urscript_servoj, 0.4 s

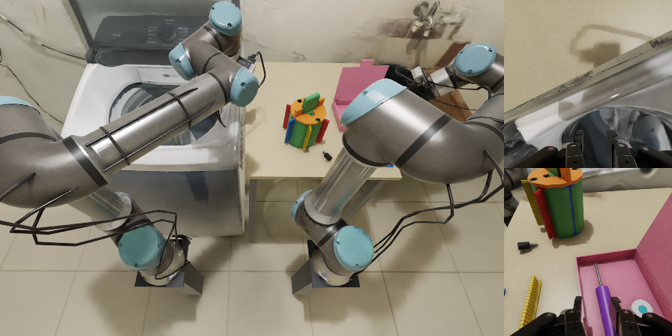R joints 39 -82 89 -63 -63 37, 447 -450 957, 5 68 -74, 99 -10 -3, 36. L joints 45 -93 96 -104 -71 -107, 520 87 1007, 35 10 -93, -85 45 -27, 30. Camera -184 3 1611, 52 -1 -85, 0 -100 2
servoj([0.6764, -1.4343, 1.5493, -1.0909, -1.0954, 0.6400]) # right
rq_move(149) # right
servoj([0.7837, -1.6180, 1.6705, -1.8129, -1.2444, -1.8727]) # left
rq_move(168) # left

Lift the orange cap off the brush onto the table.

servoj([0.7039, -1.2885, 1.3834, -0.9904, -1.1268, 0.5015]) # right
rq_move(150) # right
servoj([0.5777, -1.5314, 1.3759, -1.5192, -1.4321, -2.6965]) # left
rq_move(167) # left
